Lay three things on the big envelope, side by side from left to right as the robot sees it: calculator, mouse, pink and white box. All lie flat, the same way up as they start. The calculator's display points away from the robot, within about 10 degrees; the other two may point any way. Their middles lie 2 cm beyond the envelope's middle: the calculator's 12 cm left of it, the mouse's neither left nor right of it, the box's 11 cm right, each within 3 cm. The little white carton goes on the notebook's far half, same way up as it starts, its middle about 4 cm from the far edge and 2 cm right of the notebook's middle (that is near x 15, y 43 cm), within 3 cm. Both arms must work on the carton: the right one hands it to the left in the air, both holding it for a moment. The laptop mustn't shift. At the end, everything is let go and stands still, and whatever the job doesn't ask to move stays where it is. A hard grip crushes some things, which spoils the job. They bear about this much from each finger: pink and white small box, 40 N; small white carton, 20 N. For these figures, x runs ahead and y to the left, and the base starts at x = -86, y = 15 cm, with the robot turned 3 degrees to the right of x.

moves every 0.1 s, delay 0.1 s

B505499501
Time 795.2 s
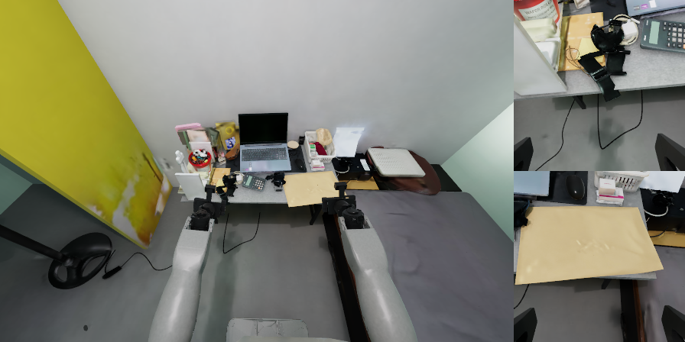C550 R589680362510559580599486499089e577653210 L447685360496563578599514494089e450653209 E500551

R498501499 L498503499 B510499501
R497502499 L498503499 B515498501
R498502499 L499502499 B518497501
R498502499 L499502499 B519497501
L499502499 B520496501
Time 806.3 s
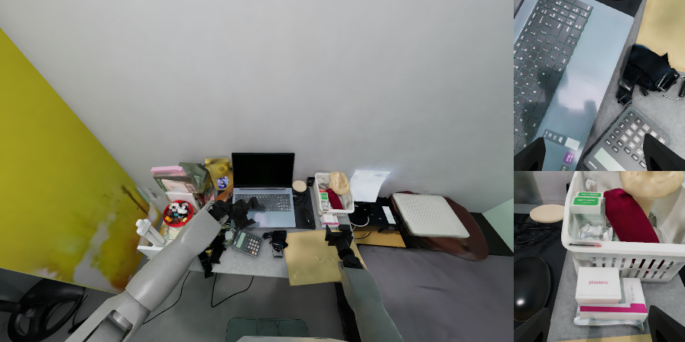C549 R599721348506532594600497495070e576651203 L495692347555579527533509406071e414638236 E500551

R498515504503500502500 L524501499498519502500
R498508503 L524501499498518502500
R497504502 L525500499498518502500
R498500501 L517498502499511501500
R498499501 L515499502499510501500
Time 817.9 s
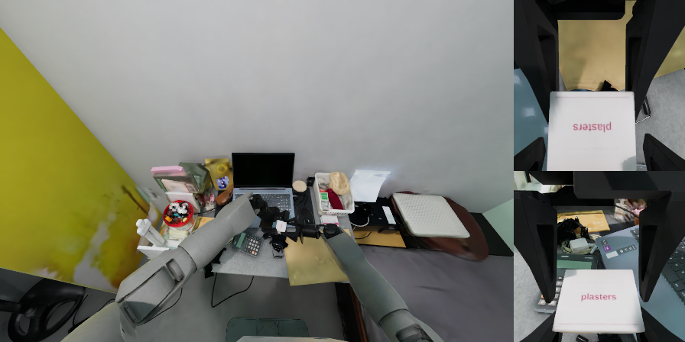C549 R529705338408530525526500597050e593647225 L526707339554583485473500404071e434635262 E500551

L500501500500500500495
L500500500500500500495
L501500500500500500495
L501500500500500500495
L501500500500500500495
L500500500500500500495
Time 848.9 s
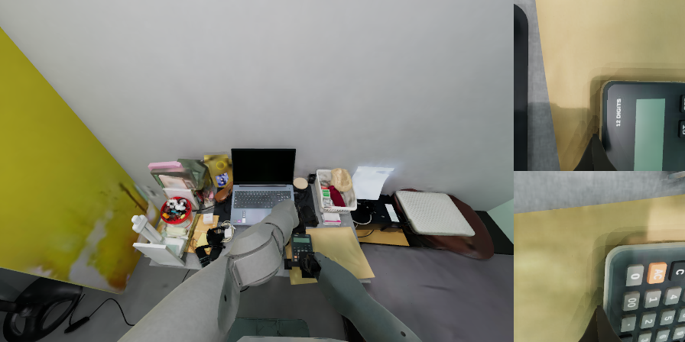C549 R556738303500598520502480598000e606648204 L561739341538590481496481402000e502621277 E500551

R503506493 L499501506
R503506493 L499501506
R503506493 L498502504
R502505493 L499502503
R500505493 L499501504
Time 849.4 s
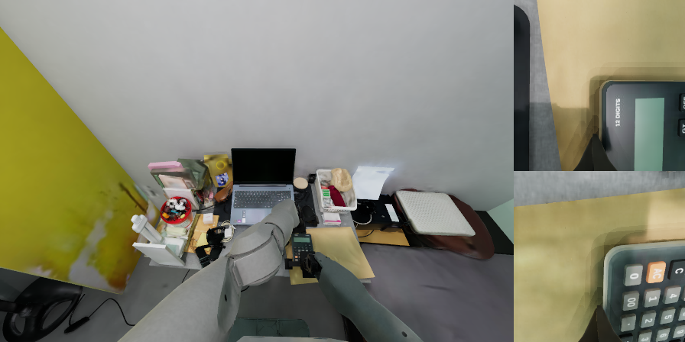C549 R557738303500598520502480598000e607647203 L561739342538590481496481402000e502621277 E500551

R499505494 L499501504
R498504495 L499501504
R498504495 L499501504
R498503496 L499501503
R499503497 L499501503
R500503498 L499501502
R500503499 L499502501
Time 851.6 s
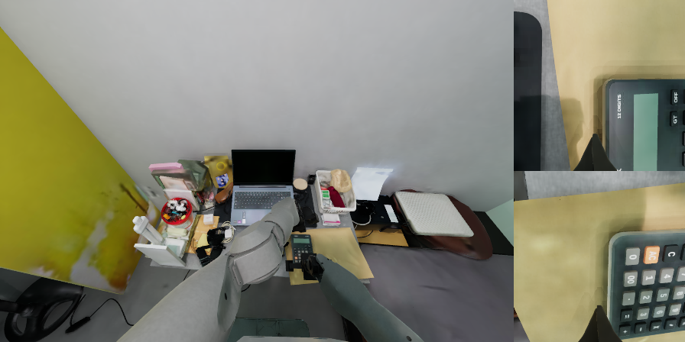C550 R556735298500598519502481598000e608647199 L560736341538591481497481402000e499621275 E500551

R500475503e513507499 L497467500e409547497
R503497503 L488479491e426538494
R502506499 L486486487e446525494
R500503499 L491491491e467514496
R500502500 L496499495
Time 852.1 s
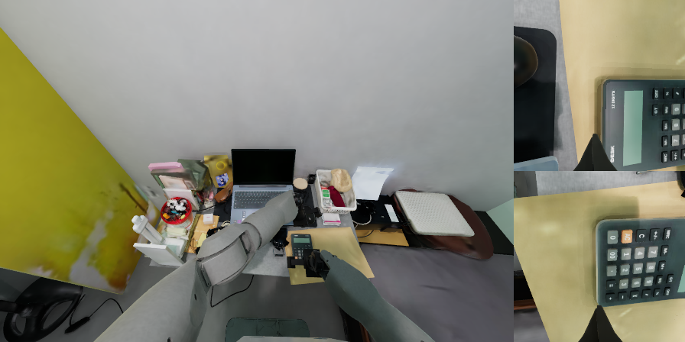C549 R557723301500598520503480598000e613645201 L561725345537591482498481402000e480628278 E500551

R500503500 L502502497
R500502500 L503502497
L502502497
L502502497
R500502500 L502502498
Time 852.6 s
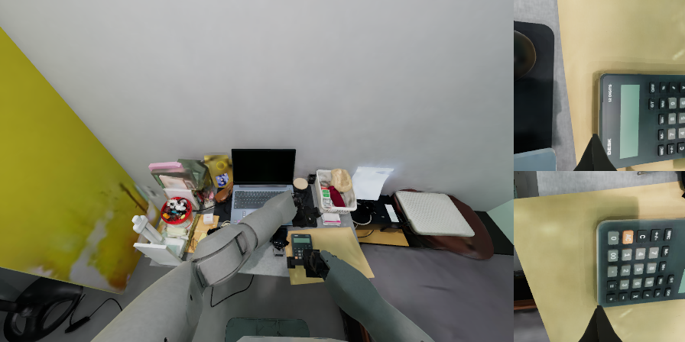C549 R557723301500598519503481598000e613645201 L560725344537591482498481402000e477629278 E500551

R500502500 L501502499
R500502500 L501502499
R500502500
R500502500 L500502499
R500502500 L500502500
R500502500 L499502500
R500502500 L499502500
R500502501 L499502500
R500502501 L500502500
L500502500
R503500511501505502540 L486498497502495500500
R506498522502510505540 L472494495503490500500
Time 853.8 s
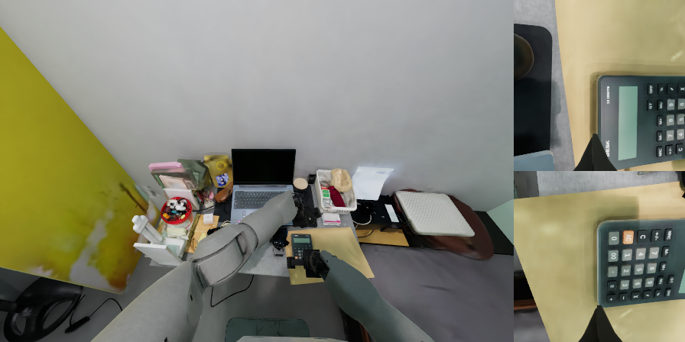C549 R558724301500598520503480598004e612645201 L561724344538591482497482402000e475630277 E500551

R508498526502512506540 L462496493503488500500
R503497526503512507540 L450501492502487501500e443521474
R499498525502512508540e474512499 L450501491502487501500
R498499523502511508529e473512499 L460498492502489500500
R499499523502512508512 L465495492502489500500
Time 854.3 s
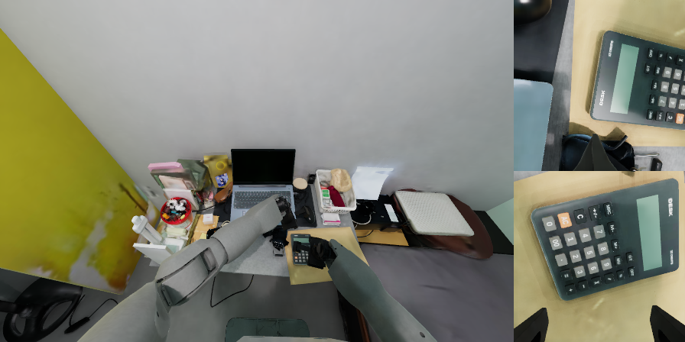C549 R564721314496597525525477594077e607647202 L544720342540591494516486402000e453637268 E500551

R498500522502512508500 L465494492503488500500
R500499523502511508500 L466494493503489499500
R502498525502512508500 L462498490502489500500
R502497527502512508500 L460498490502488501500
R501497526503512507500e470510509 L463497490502489500500
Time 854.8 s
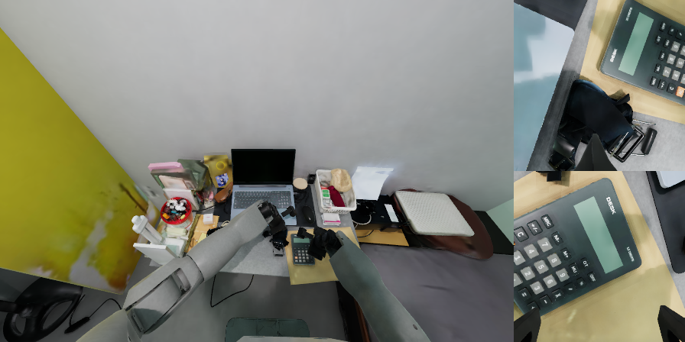C549 R568720325490595530545477586084e598650204 L529715339542591507534491407000e438642255 E500551

R499497526503511507500e468510509 L465496490502489500500
R498497526503512508500 L463496490502488500500
R497499524502511508500 L466495490502489500500
R499497527502512508500 L465497489502489500500
R502496529503512508500 L464496489502489500500
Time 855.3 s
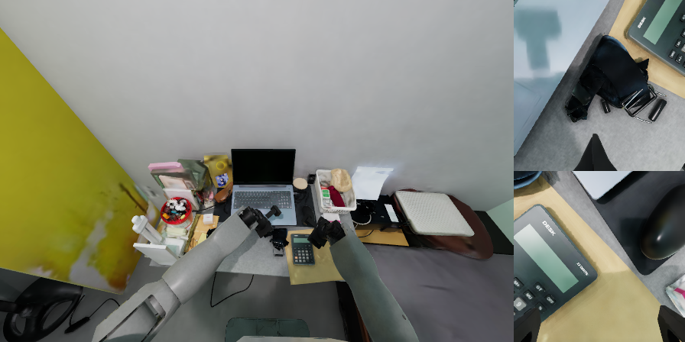C549 R571718337487592537563479574084e587653209 L513710337540590519552495415000e428645240 E500551

R501496527503511508500 L467496490502489500500
R499496526503511508500e469504517 L465497489502489500500
R500497527502512508500e467503520 L465496490502488500500
R498497526502512508500 L468495489502489500500
R495499528503512509500 L466497489502489500500
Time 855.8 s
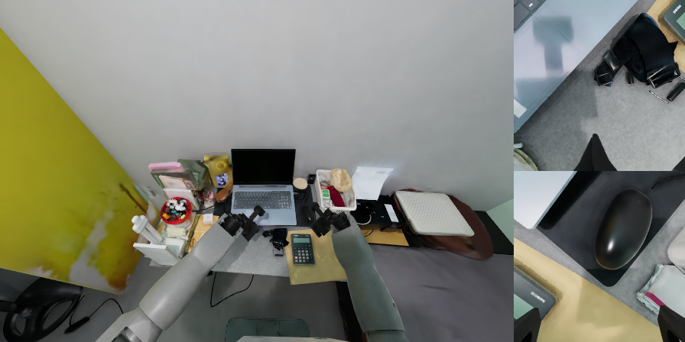C549 R577716349486589544579483558084e576654218 L496705335536588531568498426000e422646225 E500551

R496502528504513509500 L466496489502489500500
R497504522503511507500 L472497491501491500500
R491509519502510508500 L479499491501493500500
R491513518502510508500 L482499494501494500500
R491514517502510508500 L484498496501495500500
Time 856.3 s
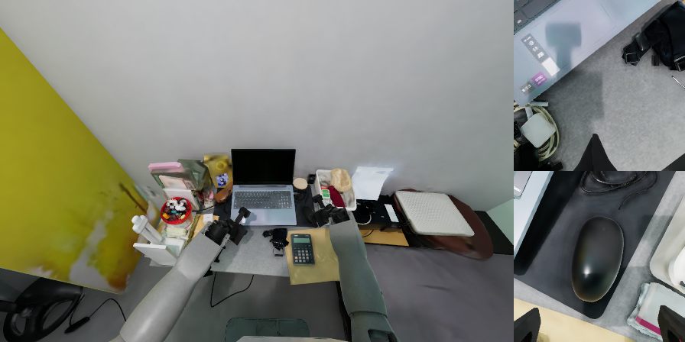C549 R579719360487585552592491538084e566653227 L482701332531586540579500438000e420646212 E500551

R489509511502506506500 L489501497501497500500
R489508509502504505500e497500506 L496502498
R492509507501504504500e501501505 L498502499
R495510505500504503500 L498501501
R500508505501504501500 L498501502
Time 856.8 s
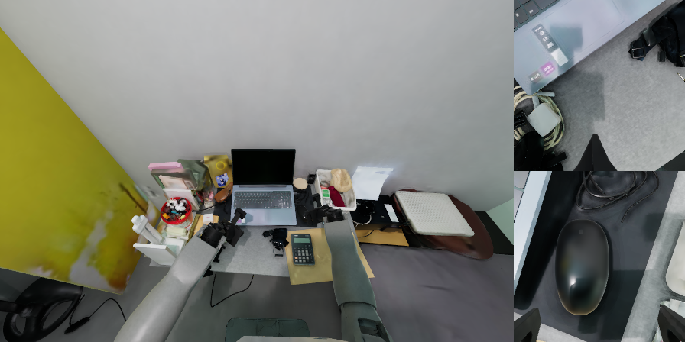C549 R575722364485582555595497530084e561652231 L480702331530586540580500440000e420646209 E500551

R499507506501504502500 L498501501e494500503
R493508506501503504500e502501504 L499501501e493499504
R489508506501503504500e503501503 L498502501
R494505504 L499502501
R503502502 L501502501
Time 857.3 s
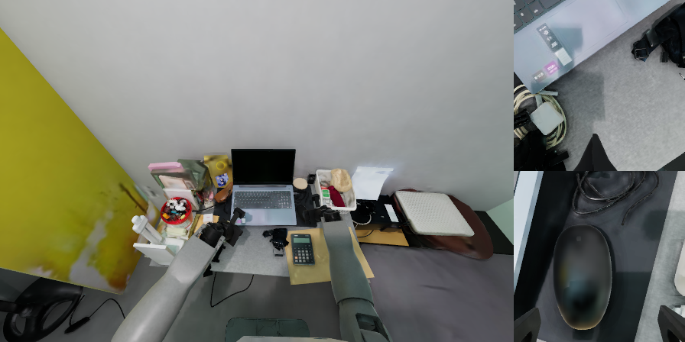C549 R574726366486581556597500524084e561651233 L478701331530586541581500441000e418645210 E500551

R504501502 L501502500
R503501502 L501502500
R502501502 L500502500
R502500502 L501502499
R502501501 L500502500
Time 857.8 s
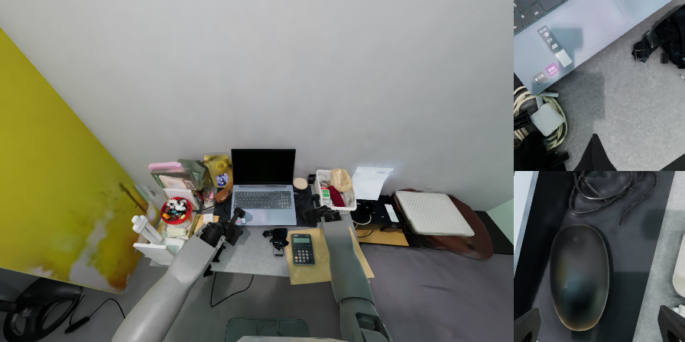C549 R574726366486581557597500524084e561651233 L479701331530586541581500441000e418645210 E500551

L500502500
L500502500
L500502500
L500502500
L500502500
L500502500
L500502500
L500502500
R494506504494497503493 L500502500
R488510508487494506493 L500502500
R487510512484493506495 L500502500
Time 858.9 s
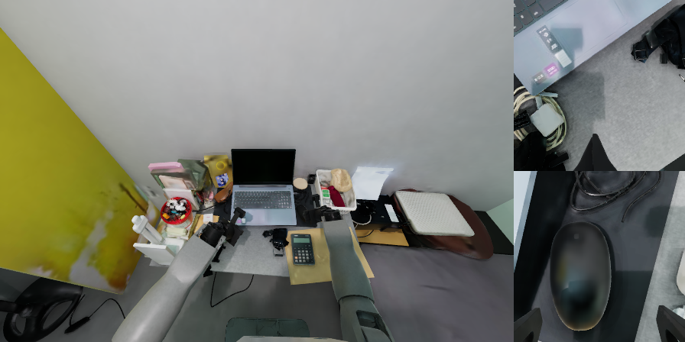C549 R573728366482584552596504526079e563650236 L479701331530586541581500441000e418645210 E500551

R489506517485493506500 L500502500
R492509515490495504500 L500502500
R497513510495498501500 L500502500
R497515505 L500502500
R495516500 L500502500
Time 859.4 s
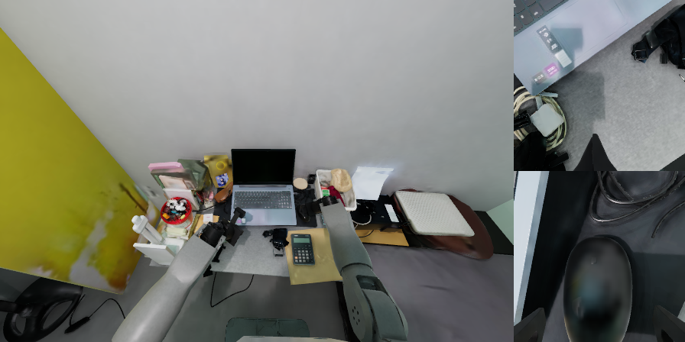C549 R570731372472590535593516532076e568645253 L479701331530586541581500441000e418645210 E500551

R494512501
R494509502
R495507504 L500502500
R495508503
R495510502
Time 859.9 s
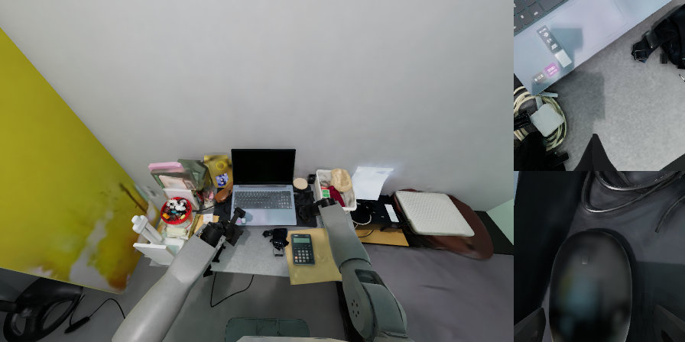C549 R570737372473590534593516532076e568643256 L479701331530586541581500441000e418645210 E500551

R494507501e503499506
R494504501e503501503 L500502500
R496503499 L500502500
R501503499 L500502500
R501503499 L500502500
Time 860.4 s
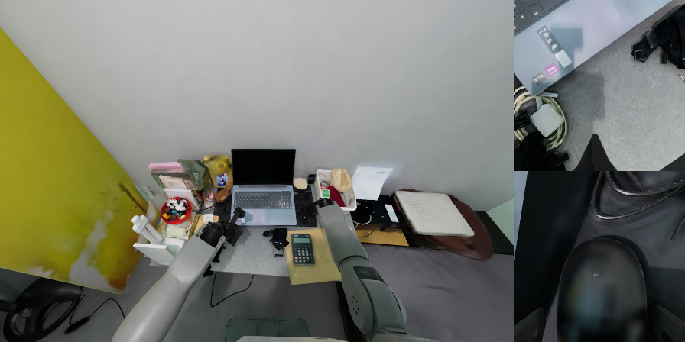C549 R568738373472590534593517532076e568642258 L479701331530586541581500441000e418645210 E500551

R500502499 L500502499
R499502499
R499502500 L500502500
R500502500 L499503500
R499502500 L500502500
L500502500
R499502500
L500502500
hold
R500502500499500500495
R500502500500500500495 L500502500
R500502500500500500490 L500502499
R500502500500500500490 L500502500
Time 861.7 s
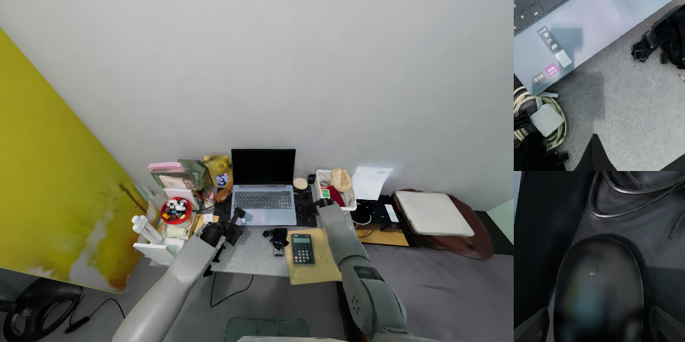C549 R568738373472590534593517532070e569642258 L479701331530586541581500441000e418645210 E500551

R500502500500499500490 L500502500
R501502500500500500490 L499502500
R501502500500500500495 L500502500
R501502500500500500495 L500502500
R503491499500500500495
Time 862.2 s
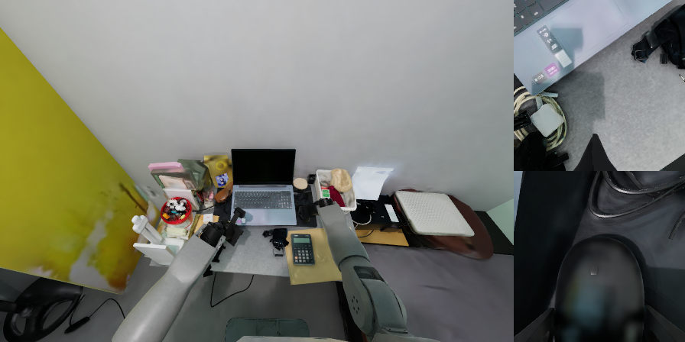C549 R568738373472590534593517532062e569643257 L479701331530586541581500441000e418645210 E500551

R506481498500500500505 L500502500
R511470491501501500500 L500502500
R515467482500502500500 L500502500
R515481469500504500500 L500502500
R515498462500506499500 L500502500
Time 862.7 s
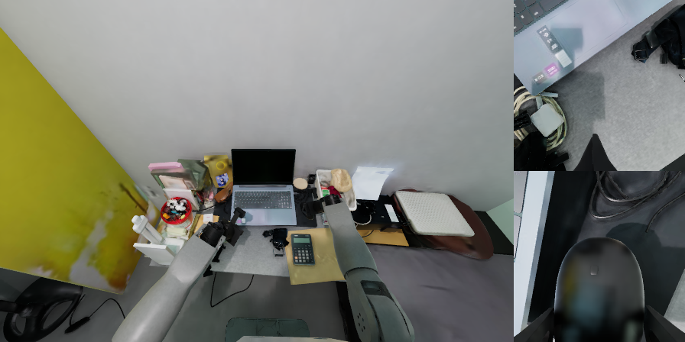C549 R572725370473590535594517530062e571647248 L479701331530586541581500441000e418645210 E500551

R511506459499507500500 L500502500
R509507458499507501500 L500502500
R504503461500507502500 L500502500
R501502463500506502500
R502503462500506501500
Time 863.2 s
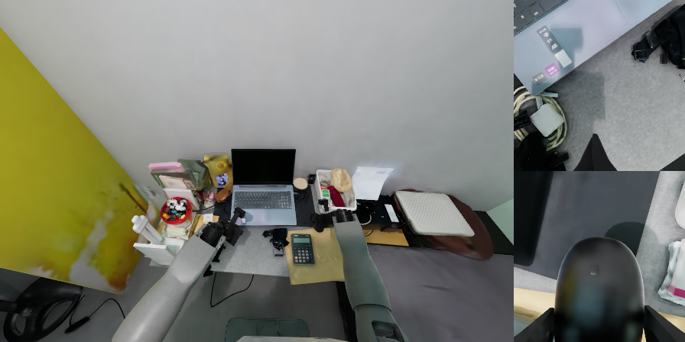C549 R580725351478590537597515519062e570652227 L479701331530586541581500441000e418645210 E500551

R503503461500507501500 L500502500
R505503461500507501500
R503507460499507502500 L500502500
R503508462500507502500
R504508465500507502500 L500502500
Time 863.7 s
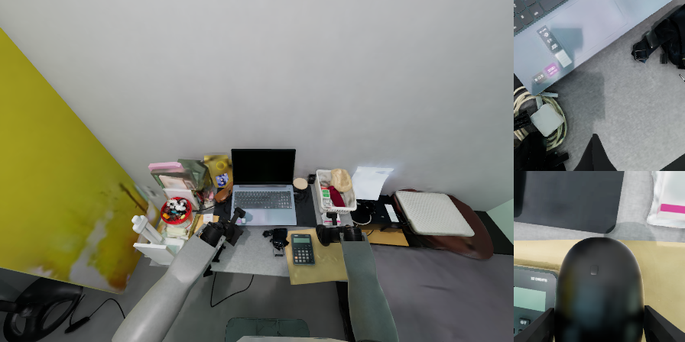C549 R585726334483590540599515508062e565654211 L479701331530586541581500441000e418645210 E500551

R499506478500505502500
R496513489 L500502500
R494516497 L500502499
R495517498
R496516496 L500502500
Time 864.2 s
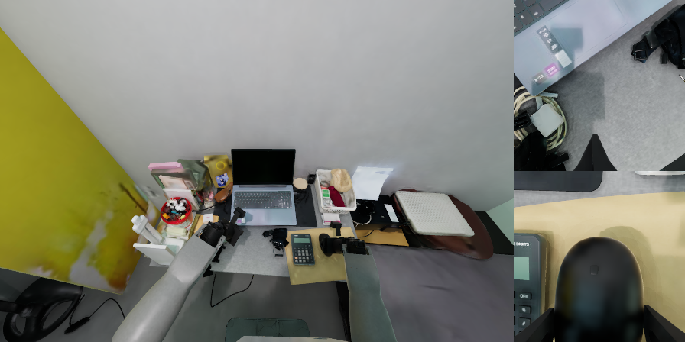C549 R587730325484590540599516503062e562654204 L479701331530586541581500441000e418645210 E500551

R496512498
R495510500e504502500
R495509501e505502500 L500502500
R496509501
R501510500
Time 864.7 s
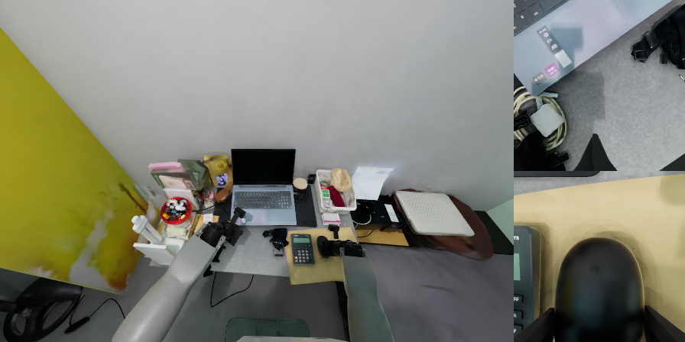C549 R585736324484590540599517502062e562654204 L479701331530586541581500441000e418645210 E500551

R501509501
R501505502 L500502500
R501503502 L500502500
R501502501 L500502500
R501502501 L500502500
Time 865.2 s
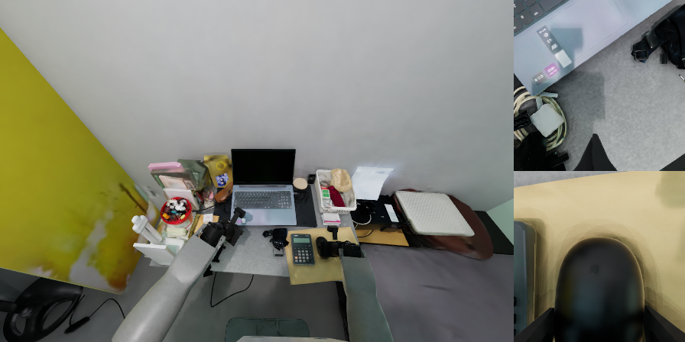C549 R585738324483590540598517503062e562654205 L479701331530586541581500441000e418645210 E500551

R501502501 L500502500
R501502501
R501502501
R501502500
L500502500
L500502500
L500502500
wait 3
R500502500500500500517 L500502500
R500502500500500500517
R500502500500500500513
hold
hold
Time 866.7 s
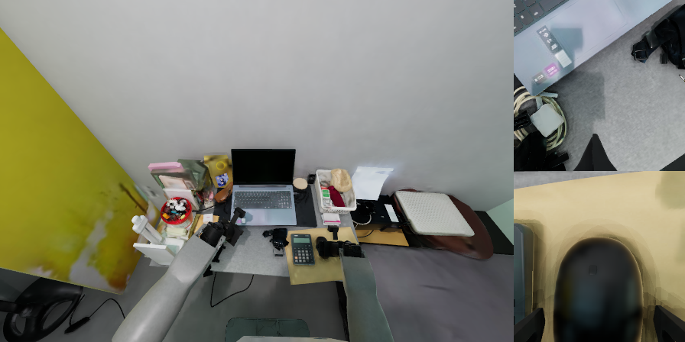C549 R586738325483590540598517502078e562654205 L479701331530586541581500441000e418645210 E500551

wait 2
R499491500
R500480500
R503466505
R505460507
R512471518506501498500
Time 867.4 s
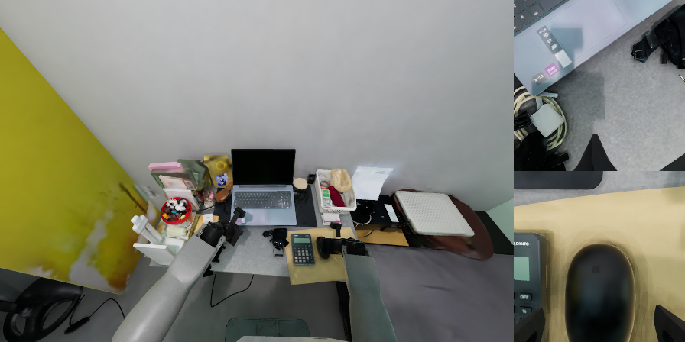C549 R587729326483590541598517502078e563654204 L479701331530586541581500441000e418645210 E500551

R520485528510503496500
R518497527510504497500
R516499528509504498500e505503515
R512499531510503499500e506502516
R513501530509502499500
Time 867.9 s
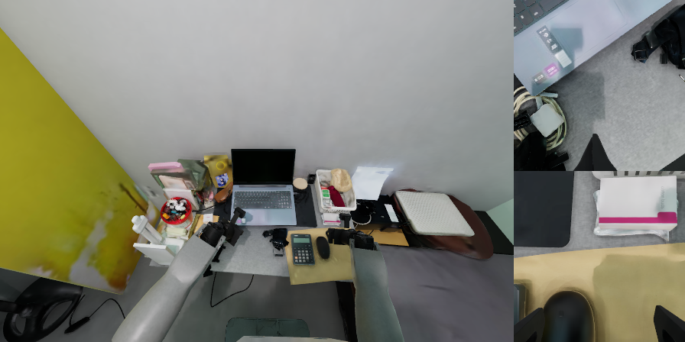C549 R596722337491583555599512499078e565654208 L479701331530586541581500441000e418645210 E500551

R519501530509503497500
R517502527508503497500
R510504523506502498500e508501514
R506504518505502499500e510501510
R506503511503501499500
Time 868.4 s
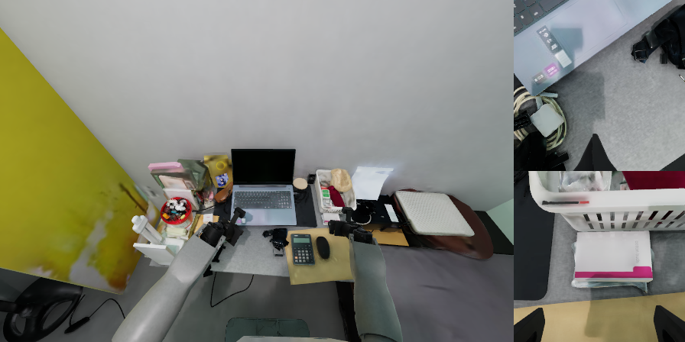C549 R603722349496575566600509496078e567654216 L479701331530586541581500441000e418645210 E500551

R505504509502500499500
R502505509502500499500 L500502499
R502505509502501499500 L500502499
R502503509502501500500
R501503508503501500500e507501504 L500502500
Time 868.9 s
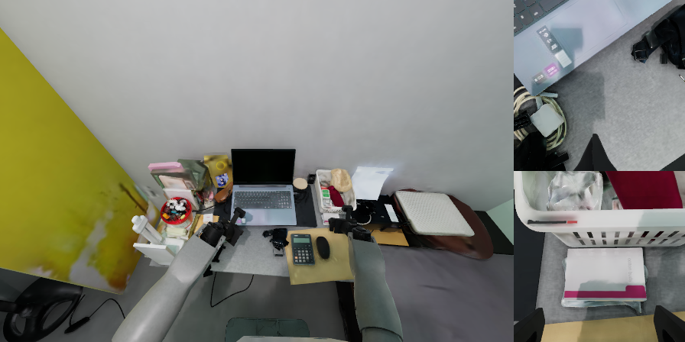C549 R605724354499573569600507495078e569654218 L479701331530586541581500441000e418645210 E500551

R501504508e508502503 L499502500
R502505506501500499500 L500502500
R502504503 L500502500
R499501503 L500502500
R499501502 L500502500
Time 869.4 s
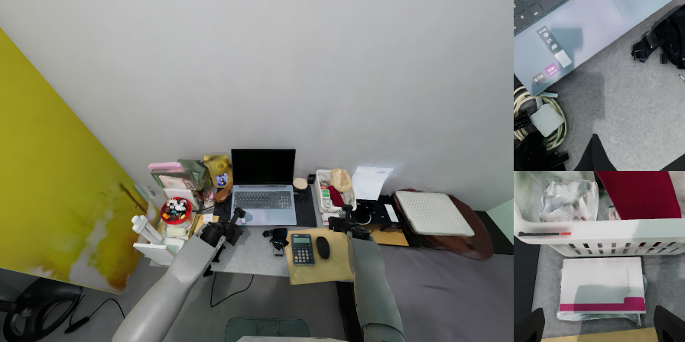C549 R606724356499571571600507494078e571654220 L479701331530586541581500441000e418645210 E500551

hold
L500502500
hold
L500502500
R499502500
R499502500
R499502500
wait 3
R502510508501500506513
R505518516501500511513
R506522518500500510508 L500502500
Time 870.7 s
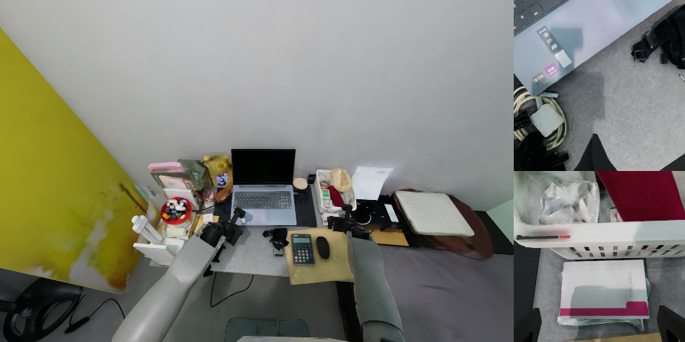C549 R605727358496570571599512494086e571653222 L479701331530586541581500441000e418645210 E500551

R509518517501500504500 L500502500
R506511511
R503512505 L500502500
R502513503
R502512501
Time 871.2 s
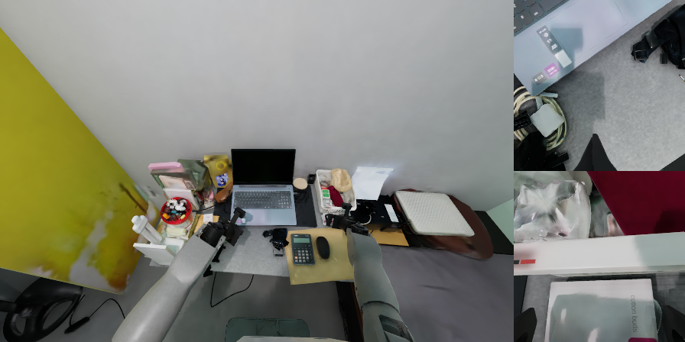C549 R607734364492569572598518494089e574651232 L479701331530586541581500441000e418645210 E500551

R500505502
R497501502 L500502500
R496502501500500498500
R493504500499500496500 L500502500
R493505500500500492500
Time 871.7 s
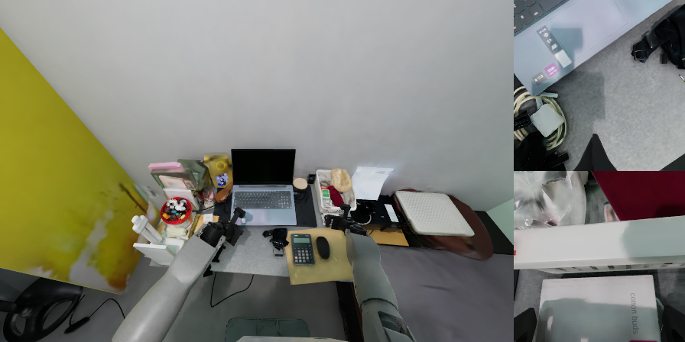C549 R607736364493570571598516494089e575651234 L479701331530586541581500441000e418645210 E500551

R492506500500500491500e498503495 L500502500
R490508499499499491500e499503495
R493509497499499491500
R500508496499500494500 L500502500
R500507495
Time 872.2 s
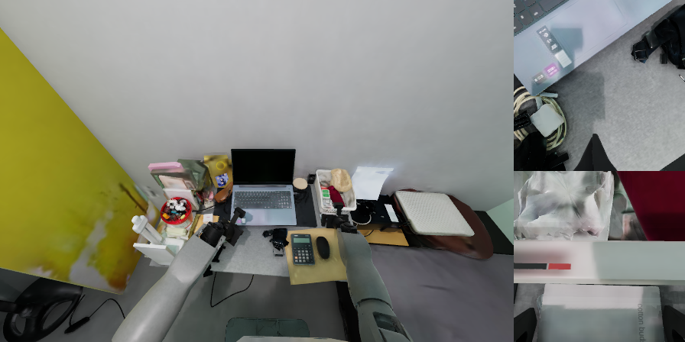C549 R605737365505570571600499494089e573651233 L479701331530586541581500441000e418645210 E500551

R499505496
R499504498
R499503498
R499503498
R500503498
R500503499
R500502500
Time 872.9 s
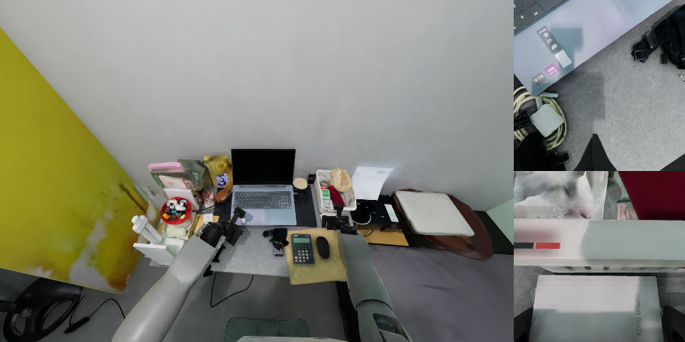C549 R605738364505570571600499494089e573652233 L479701331530586541581500441000e418645210 E500551

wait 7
R500502500
R500502500
R500502500500500500495
R500502500500500500495
R500502500500500500492
R500502500500500500492 L500502499
R500502500500500500493 L500502499
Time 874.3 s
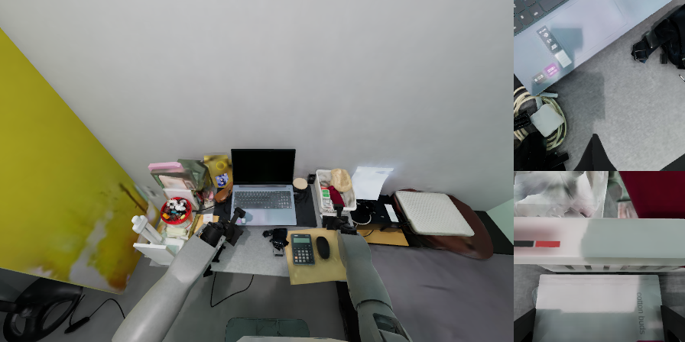C549 R605738364505570571600499494082e573652232 L479701331530586541581500441000e418645210 E500551

L500502500
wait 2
R500492497500500500507
R500483493 L500502500
R503483481501499500500 L500502500
R505491468500498501500
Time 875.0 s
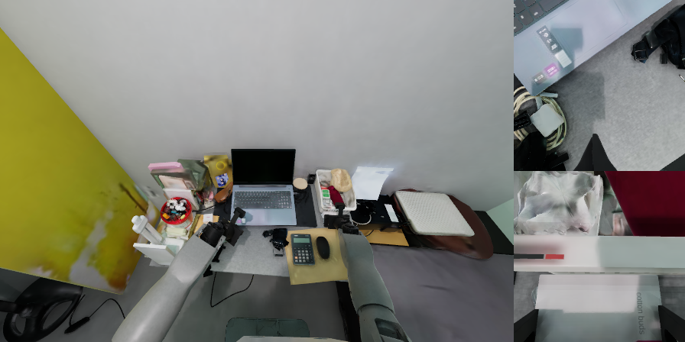C549 R606732364505570571600499494080e573652229 L479701331530586541581500441000e418645210 E500551

R506500470
R508504467498499500500
R510500467500498499500 L500502500
R511495474 L500502500
R514499469500499499500
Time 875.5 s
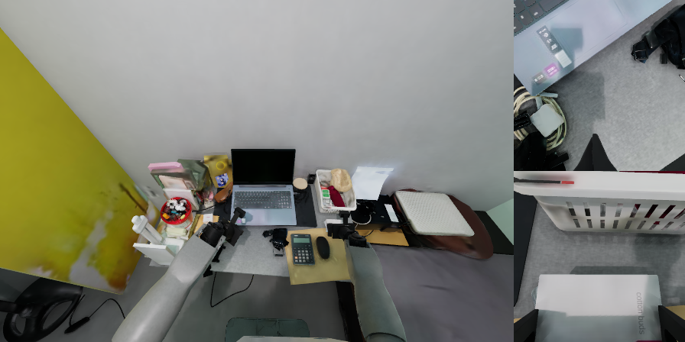C549 R606730349502570571600500497080e574654214 L479701331530586541581500441000e418645210 E500551

R513500465499498500500e514501466
R510498472e513500471
R514500468
R512499469500498499500 L500502500
R507497473
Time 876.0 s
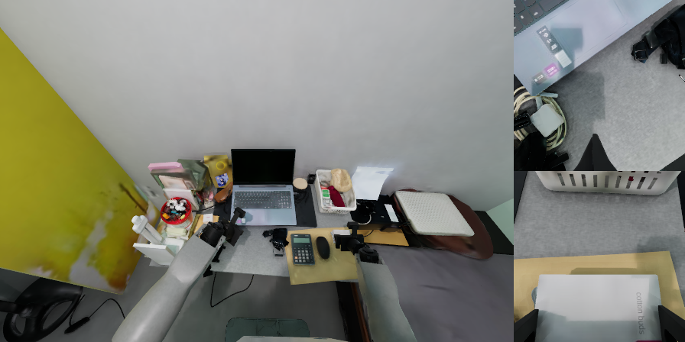C549 R610729335501571570600500499080e577654200 L479701331530586541581500441000e418645210 E500551

R510508477 L500502500
R508512485
R505513491
R504510493500499500500
R504507495
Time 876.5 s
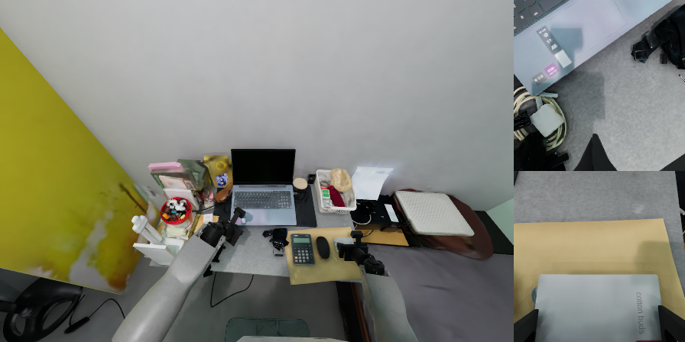C549 R612732327500571571600499500080e578653193 L479701331530586541581500441000e418645210 E500551

R504507497 L500502500
R503509499 L500502500
R502510500 L500502500
R503509500
R503507502
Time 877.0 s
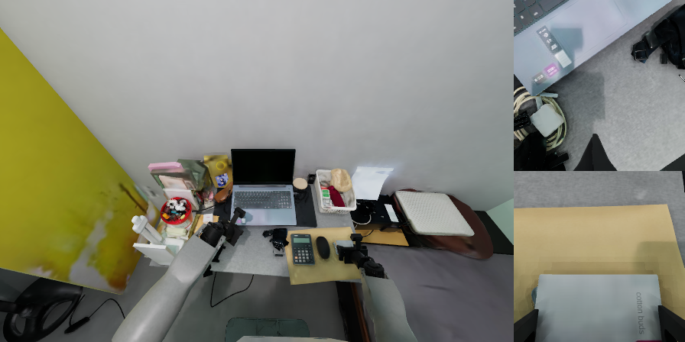C549 R613736325500571570600500501080e579653193 L479701331530586541581500441000e418645210 E500551

R503504503
R502503501
R502503500
R502502499
R502502499
R503503500
R502502500
R502502500 L500502500
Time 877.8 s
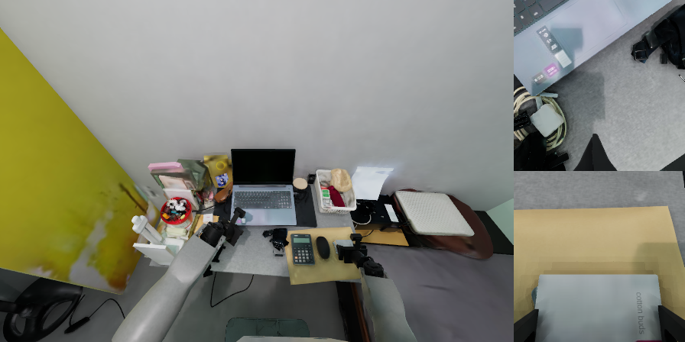C549 R613737326499571571600500501080e579653194 L479701331530586541581500441000e418645210 E500551

R501502500 L500502500
R501502500
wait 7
L500502500
R500502500500500500514
R500502500500500500511
R500502500500500500508
hold
hold
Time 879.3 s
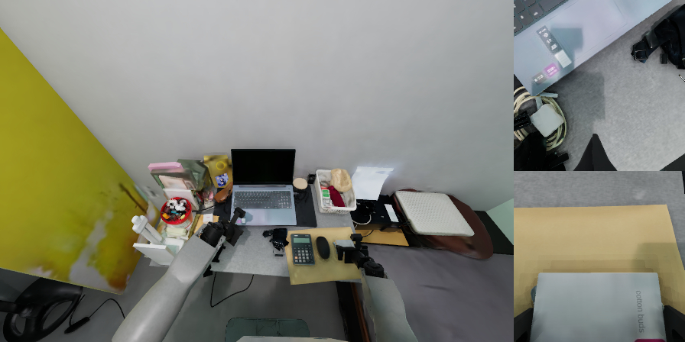C549 R613737325499571571600500501089e579653194 L479701331530586541581500441000e418645210 E500551

hold
R499493500
R499486500
R497473500
R496467497
R486459491495500500500 L500502499
R477455487490500500500
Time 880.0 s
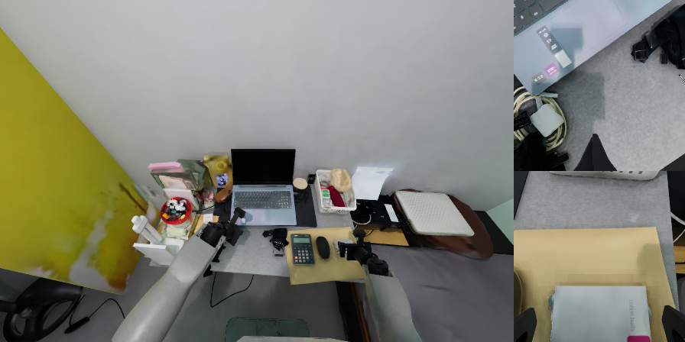C549 R612723325500573568600499501089e579652189 L479701331530586541581500441000e418645210 E500551

R468452486489499500500 L500502500
R463453486489499500500 L499503500
R465455486489500500500 L500502500
R465461481489501501500
R480475493495500501500
